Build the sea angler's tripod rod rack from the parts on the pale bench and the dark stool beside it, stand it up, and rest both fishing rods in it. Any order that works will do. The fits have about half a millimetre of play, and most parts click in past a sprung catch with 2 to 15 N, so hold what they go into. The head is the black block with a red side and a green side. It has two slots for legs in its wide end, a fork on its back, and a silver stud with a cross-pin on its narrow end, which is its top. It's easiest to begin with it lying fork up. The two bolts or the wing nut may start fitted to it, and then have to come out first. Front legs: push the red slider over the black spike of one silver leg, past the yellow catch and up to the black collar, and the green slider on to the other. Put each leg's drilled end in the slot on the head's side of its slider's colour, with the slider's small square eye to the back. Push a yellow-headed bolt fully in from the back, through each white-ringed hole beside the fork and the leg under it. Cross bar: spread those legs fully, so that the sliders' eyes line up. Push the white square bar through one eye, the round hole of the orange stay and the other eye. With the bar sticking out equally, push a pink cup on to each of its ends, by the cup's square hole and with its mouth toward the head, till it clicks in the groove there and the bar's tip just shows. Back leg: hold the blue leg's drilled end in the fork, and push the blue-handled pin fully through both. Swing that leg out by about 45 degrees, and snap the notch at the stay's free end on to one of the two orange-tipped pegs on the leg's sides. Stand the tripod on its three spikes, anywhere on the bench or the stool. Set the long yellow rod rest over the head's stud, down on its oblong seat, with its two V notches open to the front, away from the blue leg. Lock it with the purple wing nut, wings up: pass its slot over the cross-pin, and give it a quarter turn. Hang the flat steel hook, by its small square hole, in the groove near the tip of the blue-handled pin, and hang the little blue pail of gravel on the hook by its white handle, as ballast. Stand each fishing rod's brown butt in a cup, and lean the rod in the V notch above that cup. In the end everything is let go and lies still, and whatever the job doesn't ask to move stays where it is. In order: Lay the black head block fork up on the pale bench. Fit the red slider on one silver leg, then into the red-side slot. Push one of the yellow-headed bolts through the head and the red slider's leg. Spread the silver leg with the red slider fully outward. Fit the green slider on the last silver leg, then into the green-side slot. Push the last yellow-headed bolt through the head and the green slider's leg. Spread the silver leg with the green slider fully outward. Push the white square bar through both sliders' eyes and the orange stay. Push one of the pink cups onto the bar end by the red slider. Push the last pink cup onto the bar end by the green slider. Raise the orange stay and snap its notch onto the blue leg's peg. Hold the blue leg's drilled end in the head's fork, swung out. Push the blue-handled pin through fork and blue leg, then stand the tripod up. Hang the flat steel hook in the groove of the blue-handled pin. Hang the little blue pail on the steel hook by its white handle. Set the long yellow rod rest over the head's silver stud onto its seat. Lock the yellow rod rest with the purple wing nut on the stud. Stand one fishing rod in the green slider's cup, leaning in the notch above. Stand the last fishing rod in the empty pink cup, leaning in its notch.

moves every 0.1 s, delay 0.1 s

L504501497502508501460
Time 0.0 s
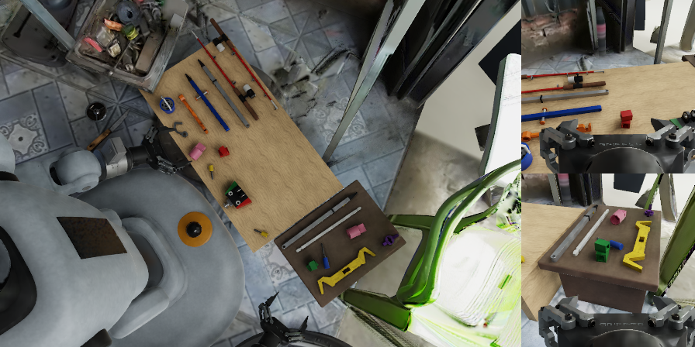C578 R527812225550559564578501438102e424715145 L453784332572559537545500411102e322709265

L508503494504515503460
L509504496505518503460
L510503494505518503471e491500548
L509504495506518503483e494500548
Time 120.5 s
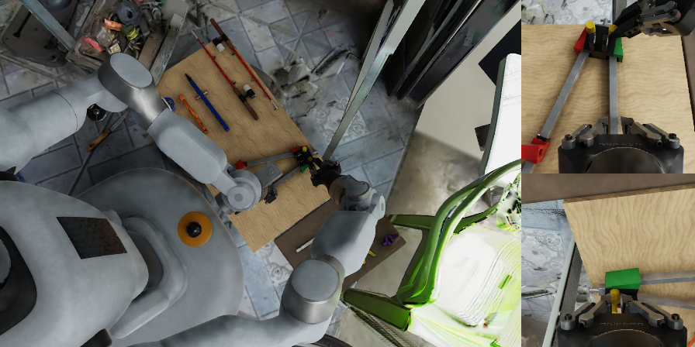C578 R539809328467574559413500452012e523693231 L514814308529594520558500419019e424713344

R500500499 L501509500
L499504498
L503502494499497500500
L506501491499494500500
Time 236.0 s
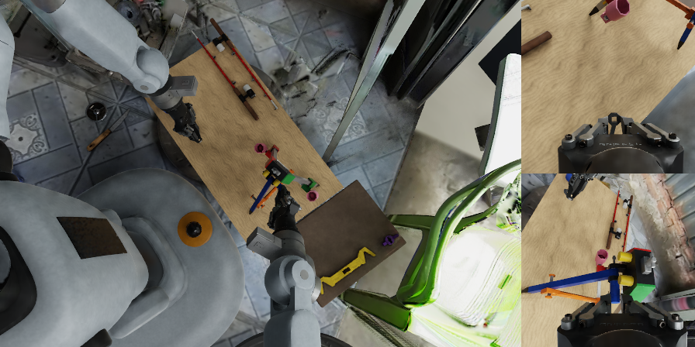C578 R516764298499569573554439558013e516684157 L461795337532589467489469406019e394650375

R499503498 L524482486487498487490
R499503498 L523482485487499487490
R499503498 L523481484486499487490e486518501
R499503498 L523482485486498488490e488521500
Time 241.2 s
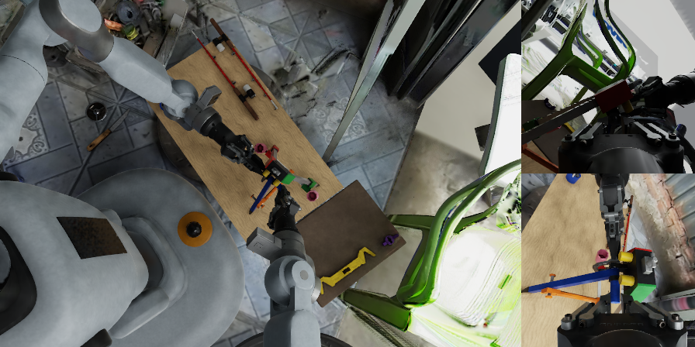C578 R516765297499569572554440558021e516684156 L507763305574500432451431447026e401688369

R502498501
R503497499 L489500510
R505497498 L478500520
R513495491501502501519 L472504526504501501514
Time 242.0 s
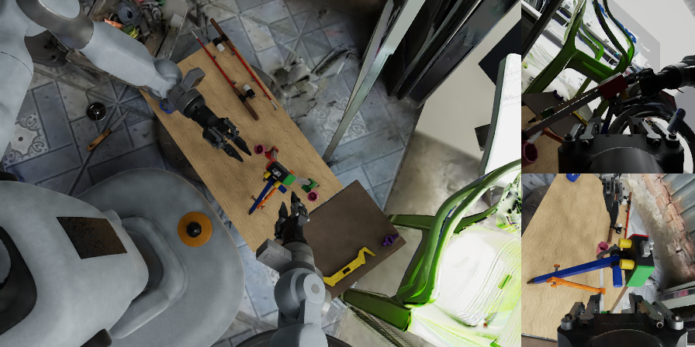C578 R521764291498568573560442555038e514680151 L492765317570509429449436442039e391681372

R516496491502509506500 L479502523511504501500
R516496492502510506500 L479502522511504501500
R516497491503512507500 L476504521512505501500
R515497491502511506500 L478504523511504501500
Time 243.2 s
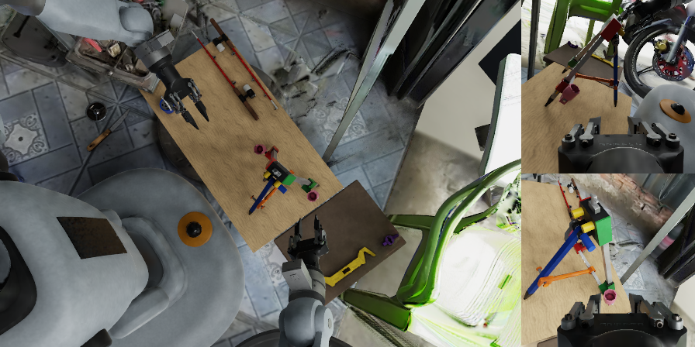C578 R534765278512566574592465517038e508674143 L461776344551550430437466430039e373666373

R512504492500511505500 L479509522511505501500e485497497
R514505490500511505500 L478510523511505501500e484498497
R515506490500512505500 L478511524512504501500
R516508490499512505500e496505498 L478511523511504501500
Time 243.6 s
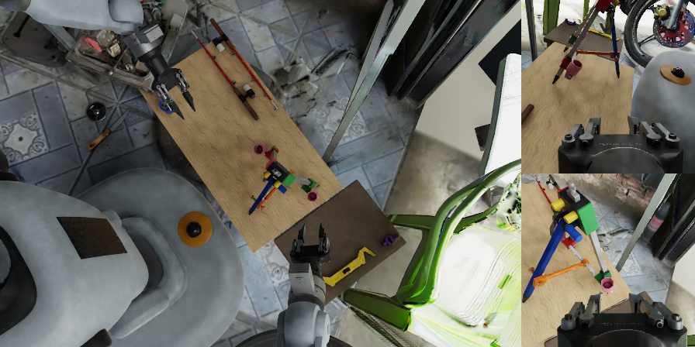C578 R537769274517568571597474502038e507675142 L451781353545562436432476430039e367664372

R514507491498511505500e496506498 L479511522511505501500
R514507492499511505500 L478514523512505501500
R514507492499511505500 L478514523511504501500
R514508491498512505500 L477515522511504501500
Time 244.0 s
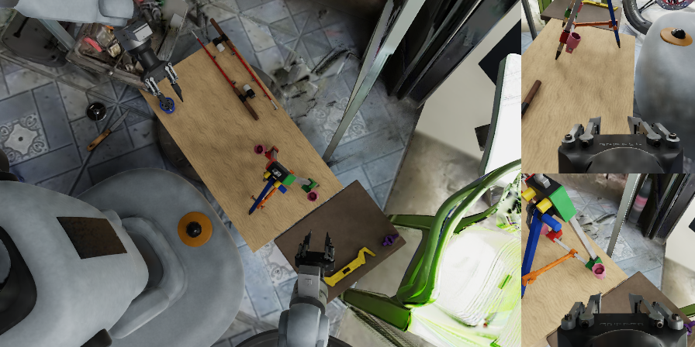C578 R541773269522572566598483487038e506676142 L441786362539573443427486433039e364662371

R515506492498512504500 L478517522511505501500
R514506493498511504500 L478517522511505501500
R510503497499507502500 L487510514507503501500e492503497
R511502497499507502500 L486510514507502501500e491504497
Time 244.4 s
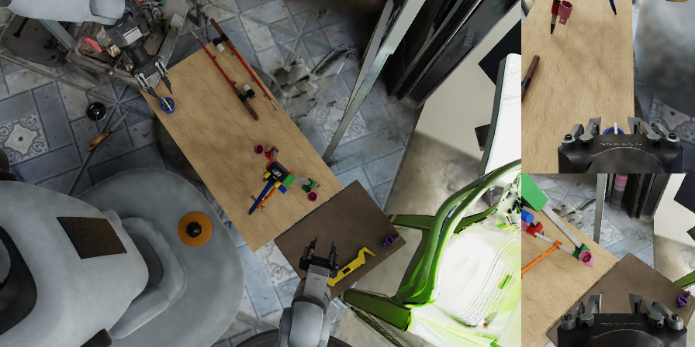C578 R545777265526576560596488474038e506677142 L432793370534581452423494436039e361662370

R512505493498510504500 L483515518509504501500
R515506492498511504500 L477518520510505501500
R511503496499507502500 L485512513507503501500
R514507493498509503500 L493504504
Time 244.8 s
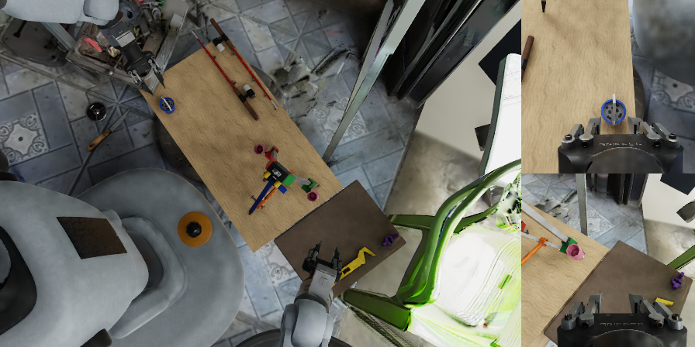C578 R548780262528580554592493463038e507679143 L425799377530587461420501440039e359663370

R517512488496514506500
R520518486494516507500
R521521487494516507500
R521523488494516507500
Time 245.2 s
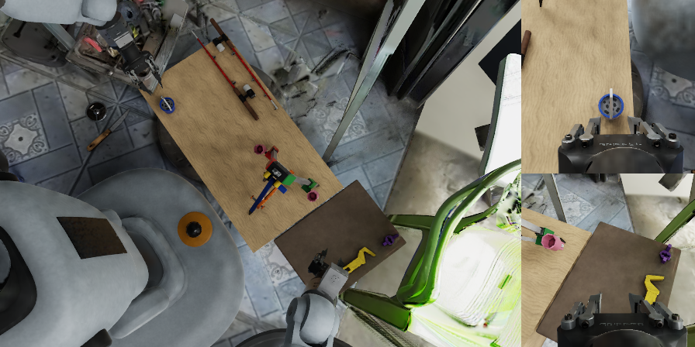C578 R552788255528587540583499444038e508684146 L425799377530587461420501440039e358662370

R522524487494516507500
R516513494497510504500e510504513
R516512494497509503500e512500514
R517516490495510504500
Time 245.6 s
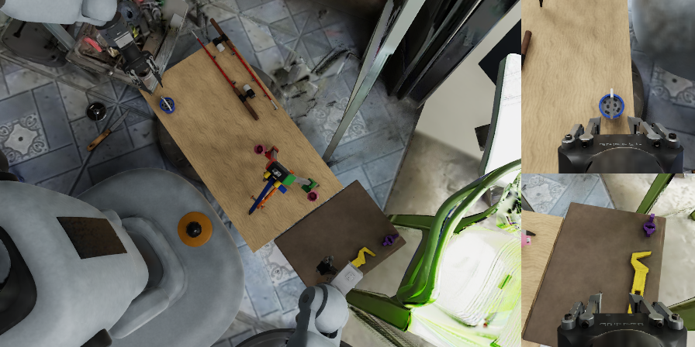C578 R557797250526592529572502431038e510689151 L425799377530587461420501440039e358662370

R517516491495510504500
R512507497498505501500
R512505499498504501500
R511507498498505502500e511496512
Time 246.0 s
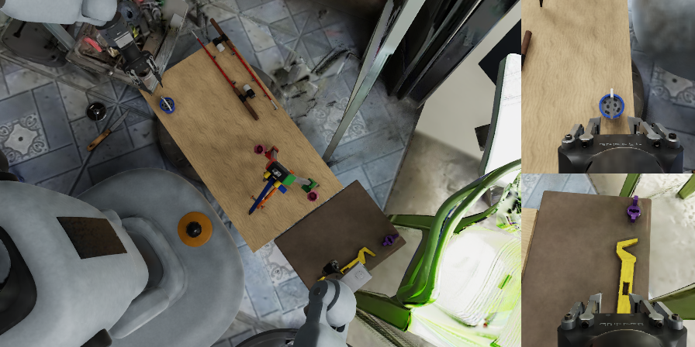C578 R560803247523595521565501424038e513690156 L425799377530587461420501440039e358662370

R511506499498505501500e512493512
R512504497498504500500
R510503500499504501500
R509503499499503501500
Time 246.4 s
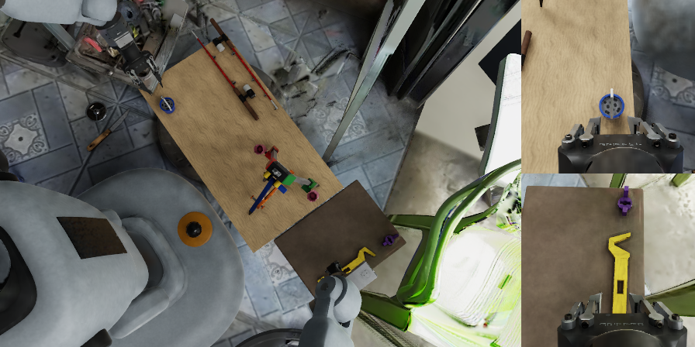C578 R561807245521596518561501420038e516689159 L425799377530587461420501440039e358662370

R508502499499503500500e509494509
R508502500499503501500e510492509
R509501499498502500500
R508499502
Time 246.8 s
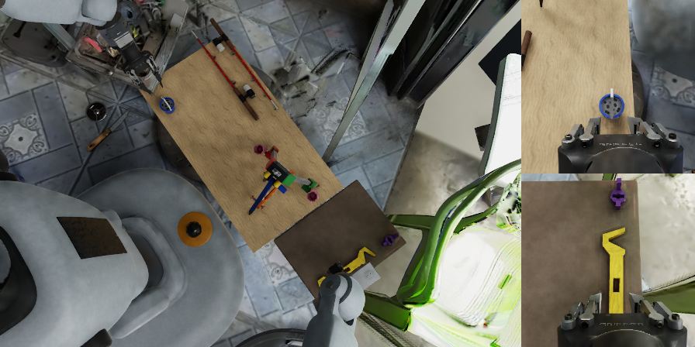C578 R563809244520597515558501418038e517689161 L425799377530587461420501440039e358662370

R505498503
R505497503
R505497502
R504497503
R504497503
R504497503
R504497503
R504497503
R504497503
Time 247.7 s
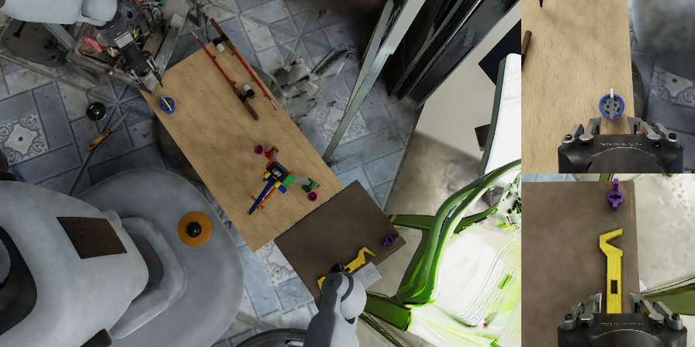C578 R563809244520597514558500418038e518689162 L425799377530587461420501440039e358662370

R503498502
R502499500
hold
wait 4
L503506498500500500482
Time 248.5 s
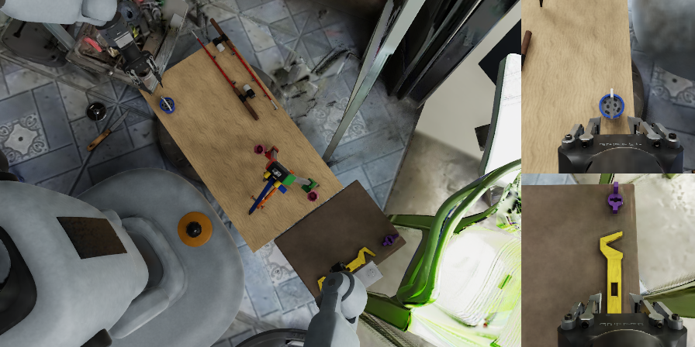C578 R564809245520597515557500418038e518689162 L425799377530587461420501440039e359663370

L505511497499500500482
L504512495499500500487
L501508497
L499507497
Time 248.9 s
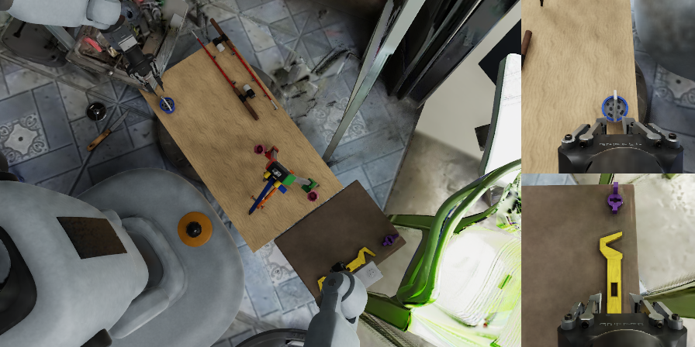C578 R564808245520597515557500418038e518689162 L427802376531587461420501440022e362664370

L501507496
L501507496
L502507496
L502507496
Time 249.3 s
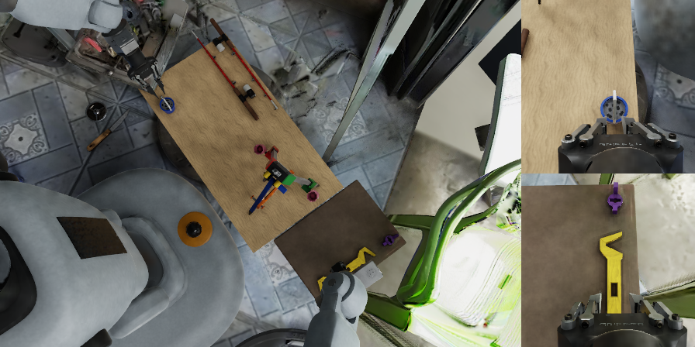C578 R564808245520597515557500418038e518689162 L428804375531587461420501440022e363665371

L500505497
L499503499
hold
hold
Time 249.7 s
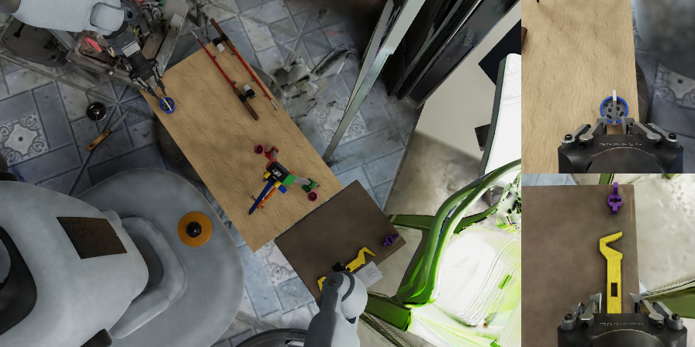C578 R564808245520597515557500418038e518689162 L428805375531587461420501440022e364666371

L500501499500500500478
L500502499500500500478
L500501499500501500487
L500501498
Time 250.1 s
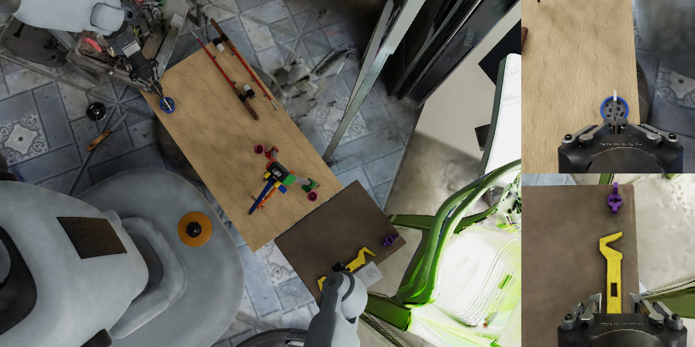C578 R564808245520597515557500418038e518689162 L428806375531587461420501440005e364666371

L500501498
L499501498
L499501498
L500501498
L500501498
L499501498
L499501498
L500501498
L501488497
L502474496499500501496
L516474490499497499496
